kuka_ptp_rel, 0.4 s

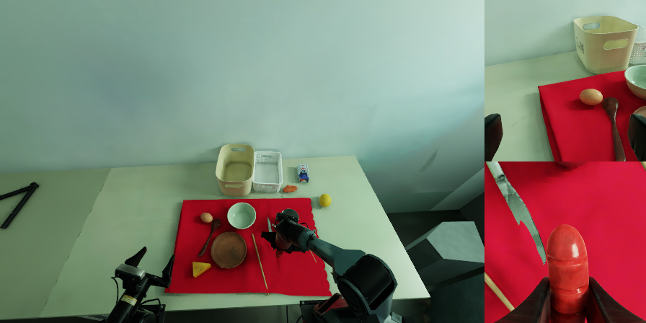R joints 32 88 -43 -7 47 59, 223 -188 75, 11 -4 -99, -40 -92 -1, 25. L joints -14 1 0 -6 19 9, 172 247 188, 94 -26 -23, -28 -96 -6, 100. Camera -76 -53 920, 67 0 -75, -3 -100 -3

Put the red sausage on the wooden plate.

R: PTP_REL {A1 9.18, A2 4.49, A3 -7.59, A4 0.28, A5 2.76, A6 1.19}
R: GRIP(18.3)
